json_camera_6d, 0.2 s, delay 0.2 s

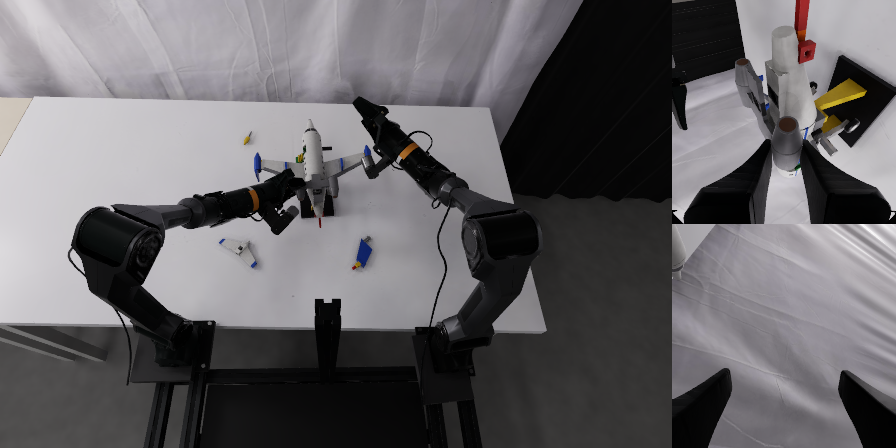R 62 -243 847, -65 -71 27, -25 -14 -96, 93. L -94 -90 925, 68 -28 68, -52 47 71, 24. Camera 918, 2 -49 -87
{"right": {"position": [0.062, -0.243, 0.847], "rotation": [-0.718, 0.690, 0.091, -0.253, -0.137, -0.958], "gripper": 0.093}, "left": {"position": [-0.094, -0.090, 0.925], "rotation": [0.519, 0.838, -0.170, -0.523, 0.468, 0.712], "gripper": 0.024}}

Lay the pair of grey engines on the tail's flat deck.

{"right": {"position": [0.062, -0.243, 0.847], "rotation": [-0.719, 0.690, 0.089, -0.252, -0.139, -0.958], "gripper": 0.093}, "left": {"position": [-0.095, -0.088, 0.929], "rotation": [0.519, 0.838, -0.170, -0.522, 0.468, 0.713], "gripper": 0.000}}
